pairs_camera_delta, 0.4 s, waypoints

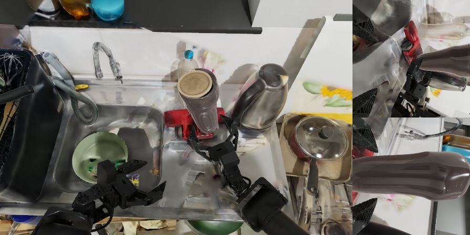R 97 -6 839, -34 -85 40, 93 -37 0, 95. L -50 167 778, 73 -29 62, 67 49 -56, 95. Camera 820, 0 -49 -87

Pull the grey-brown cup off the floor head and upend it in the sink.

R: position x=+0 y=+1 z=+1 rotation rx=-0.2 ry=+0.1 rz=-0.1 grip=-57 | L: position x=+0 y=+0 z=+0 rotation rx=+0.0 ry=-0.1 rz=+0.0
